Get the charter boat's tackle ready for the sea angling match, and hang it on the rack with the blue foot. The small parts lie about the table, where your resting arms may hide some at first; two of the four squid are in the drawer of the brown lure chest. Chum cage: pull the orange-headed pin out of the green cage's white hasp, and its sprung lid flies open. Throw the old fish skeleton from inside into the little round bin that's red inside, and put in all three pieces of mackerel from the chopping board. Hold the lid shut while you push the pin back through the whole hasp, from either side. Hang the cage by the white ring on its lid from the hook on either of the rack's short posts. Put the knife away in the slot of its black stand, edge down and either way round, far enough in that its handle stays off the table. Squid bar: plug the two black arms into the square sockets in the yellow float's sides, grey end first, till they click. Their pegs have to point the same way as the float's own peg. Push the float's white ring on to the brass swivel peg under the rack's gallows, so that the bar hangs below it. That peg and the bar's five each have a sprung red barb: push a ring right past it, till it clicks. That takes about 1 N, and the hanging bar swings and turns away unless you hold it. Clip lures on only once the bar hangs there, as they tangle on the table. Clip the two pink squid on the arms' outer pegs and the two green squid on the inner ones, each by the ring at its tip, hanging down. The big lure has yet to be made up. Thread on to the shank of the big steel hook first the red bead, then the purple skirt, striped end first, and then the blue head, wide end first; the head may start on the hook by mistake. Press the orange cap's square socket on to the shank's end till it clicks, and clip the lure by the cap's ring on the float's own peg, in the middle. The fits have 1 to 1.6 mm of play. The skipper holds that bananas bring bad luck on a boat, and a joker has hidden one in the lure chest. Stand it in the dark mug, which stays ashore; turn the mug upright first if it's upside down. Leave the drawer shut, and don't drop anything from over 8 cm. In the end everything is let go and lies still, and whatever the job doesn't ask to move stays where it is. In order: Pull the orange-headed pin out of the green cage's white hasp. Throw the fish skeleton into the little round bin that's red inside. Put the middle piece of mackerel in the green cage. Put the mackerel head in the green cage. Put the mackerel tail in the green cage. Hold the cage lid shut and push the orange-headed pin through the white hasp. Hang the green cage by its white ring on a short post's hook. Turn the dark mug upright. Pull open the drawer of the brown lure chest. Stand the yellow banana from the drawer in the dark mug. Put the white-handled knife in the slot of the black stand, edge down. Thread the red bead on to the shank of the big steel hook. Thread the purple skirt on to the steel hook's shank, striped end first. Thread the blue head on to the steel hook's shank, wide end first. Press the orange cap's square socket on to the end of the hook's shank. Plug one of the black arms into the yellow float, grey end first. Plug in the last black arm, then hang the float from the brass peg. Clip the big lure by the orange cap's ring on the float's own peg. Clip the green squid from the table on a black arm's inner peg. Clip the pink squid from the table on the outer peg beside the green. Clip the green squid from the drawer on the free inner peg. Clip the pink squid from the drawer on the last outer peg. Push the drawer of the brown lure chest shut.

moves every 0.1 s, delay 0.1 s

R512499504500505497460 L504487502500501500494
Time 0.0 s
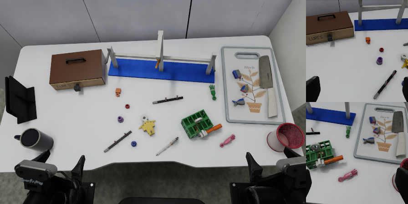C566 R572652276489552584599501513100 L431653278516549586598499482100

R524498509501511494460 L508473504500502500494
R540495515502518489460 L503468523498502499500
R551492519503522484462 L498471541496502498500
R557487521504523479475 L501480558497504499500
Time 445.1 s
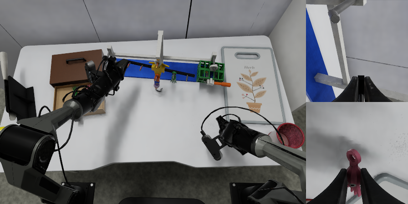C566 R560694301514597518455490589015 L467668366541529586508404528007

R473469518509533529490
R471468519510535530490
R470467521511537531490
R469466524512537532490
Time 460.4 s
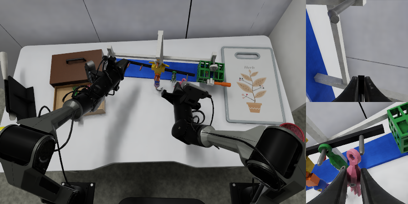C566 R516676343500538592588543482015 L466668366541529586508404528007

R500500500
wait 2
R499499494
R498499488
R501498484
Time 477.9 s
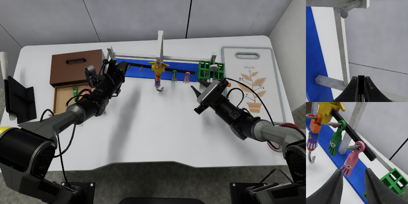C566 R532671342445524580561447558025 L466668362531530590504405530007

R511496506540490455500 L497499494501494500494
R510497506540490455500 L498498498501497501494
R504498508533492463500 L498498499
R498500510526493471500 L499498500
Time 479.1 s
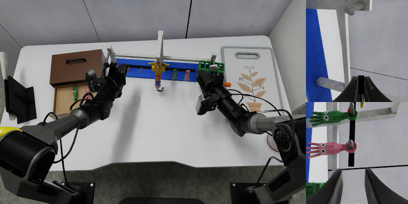C566 R535669349445511583504401516025 L465668361527530592503405530007

R496502500
R496502500
R497501501
R498500500
R498500500
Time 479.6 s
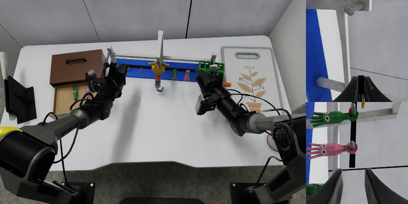C566 R535669349445511583504401516025 L465668361527530592504405530007

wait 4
R497501502
R495501504500501501500
R492502507500501502500
R492502509501502502500
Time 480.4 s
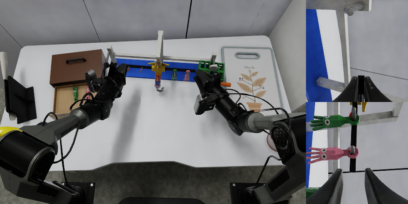C566 R532669350444510582505401516025 L465668361527530592504405530007

R493501510501502502500
R495500510502502502500
R496500510502502502500
R497500509503502502500
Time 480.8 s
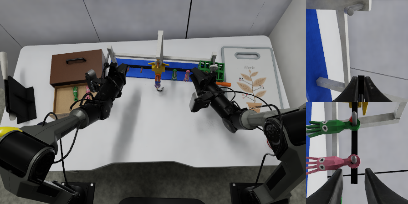C566 R530670352444508583507401515025 L465668361527530592504405530007

R499499506502501501474
R500499503502501500474
R501498502501501500488
R500499501501500500493
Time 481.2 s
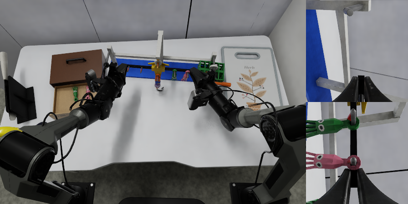C566 R529670354445506583508401513007 L465668361527530592504405530007

R500499501501500500493
R500499501501500500493
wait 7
L500500499
L500500499500500500516
L499500500500500500516
L499501499500500501511
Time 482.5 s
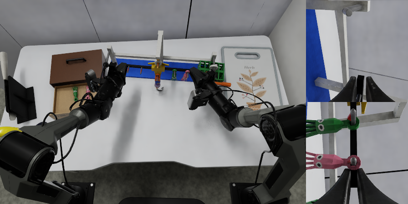C566 R529670355445506583508401512007 L465666361526528592500404529021

L500505499499501503500
L501507498499502504500
L501507498499502504500
L501507498499502505500
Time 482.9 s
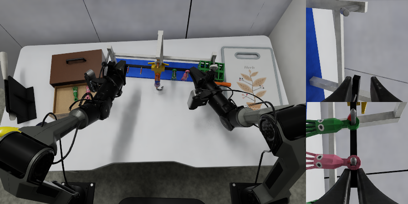C566 R529670355445506583508401512007 L465666361526527593498404528022

L501508498498502505500
L499506492498502505500
L497505486498502505500
L494504477498502506500
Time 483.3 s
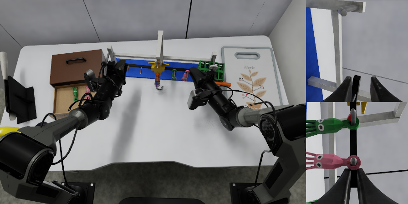C566 R529670355445506583508401512007 L465664360526525593497404527022

L492505471497502507500
L487508475494503512518
L483511480492504516518
L473518491486506524509
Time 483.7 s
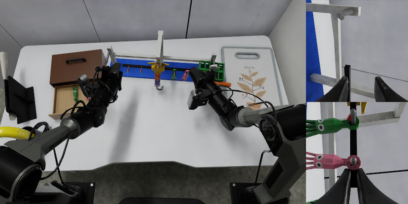C566 R529670355445506583508401512007 L461661353525527593501404528039

L465523498482508531500
L459522499479513534500
L458518497477518534500
L459515489478524532500
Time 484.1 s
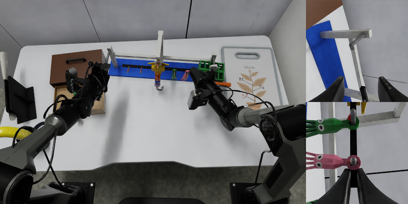C566 R529670355445506583508401513007 L447664355519550584530415544040

L463512482479530529500
L466517480479532526500
L467524481479532526500
L464539485478530528500
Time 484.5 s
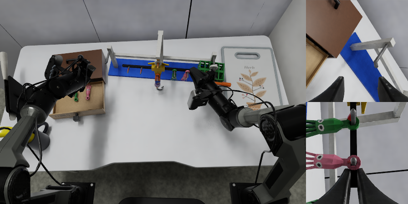C566 R529670355445506583508401513007 L435664352523569569559434546040

L460552487477528530500
L457560488476526532500
L455562489477526532500
L460555490479523528500
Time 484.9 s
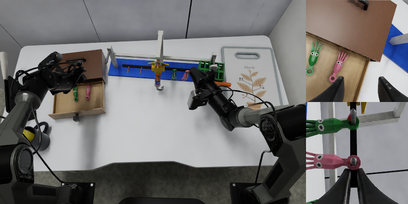C566 R529670355445506583508401513007 L420679351511588546588470537040

L465548490481520524500
L475536491485515518500
L481529491487512513500
L488520490490509508500
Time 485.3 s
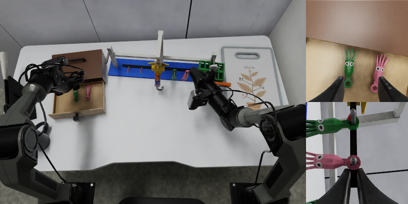C566 R529670355445506583508401513007 L411690351498594534596493526040

L494515490492507505500
L497512490493505503500
L498511490493505502500
L499511490493505502500
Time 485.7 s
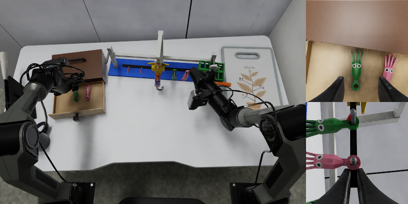C566 R529670355445506583508401513007 L410690351496594533597495524040

L499512490493505502500
L499511490493504502500
L499511490493504502500
L499511490493505502500
L499511490493505502500
L499512490493505502500
L499511490493504502500
L499511490493504502500
L499511490493504502500
L499511490493505502500
L499512490493505502500
L499511490493505502500
L499511490493504502500
L499511490493504502500
L499512490493504502500
L499512490493504502500
L499512490493504502500
L499511490493504502500
L499511490493504502500
L499512490493504502500
L498518485493504502500
L496525480493504502500
L497527478493504501500
